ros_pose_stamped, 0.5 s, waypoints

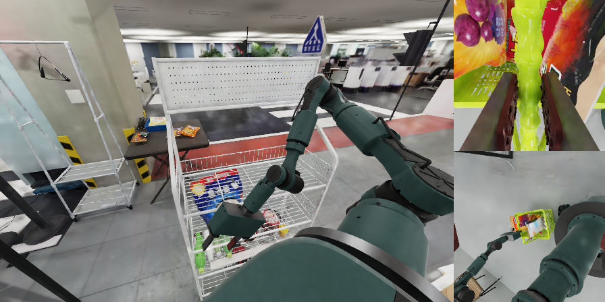R 310 -168 953, 18 57 -80, -25 -76 -60, 86. L 101 507 324, -1 -1 -100, 0 -100 1, 13. Base. Head -39 32. Camera 93 -34 1437, 67 -53 -51, -63 -78 -1
right_pose: {position: {x: 0.3097, y: -0.1685, z: 0.9529}, orientation: {x: -0.937, y: 0.148, z: -0.049, w: 0.311}}
right_gripper: {position: 0.0857}
left_pose: {position: {x: 0.1011, y: 0.5067, z: 0.3241}, orientation: {x: 1.000, y: 0.001, z: -0.005, w: 0.003}}
left_gripper: {position: 0.0126}
base: {forward: 0.0000, left: 0.0000, turn_left: 0.000}
head: {pan: -0.680, tilt: 0.551}

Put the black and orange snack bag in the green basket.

right_pose: {position: {x: 0.3100, y: -0.1687, z: 0.9528}, orientation: {x: -0.938, y: 0.148, z: -0.049, w: 0.310}}
right_gripper: {position: 0.0856}
left_pose: {position: {x: 0.1046, y: 0.5060, z: 0.3265}, orientation: {x: 1.000, y: -0.001, z: -0.005, w: 0.004}}
left_gripper: {position: 0.0000}
base: {forward: -0.0002, left: -0.0002, turn_left: 0.001}
head: {pan: -0.679, tilt: 0.551}
